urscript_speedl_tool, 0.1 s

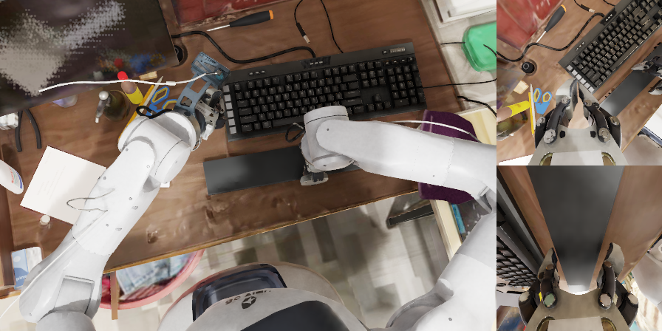R 137 1064 247, -1 100 7, 18 7 -98, 72. L -60 945 343, 39 70 60, 83 1 -55, 0. Camera 1081, 0 98 22, 100 0 0

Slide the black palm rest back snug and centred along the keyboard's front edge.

speedl(in_tool([0.086, -0.003, -0.004, 0.00, -0.02, -0.05]), a=5) # right
rq_move(144) # right
speedl(in_tool([0.047, 0.040, 0.092, 0.05, 0.00, -0.02]), a=5) # left
rq_move(255) # left
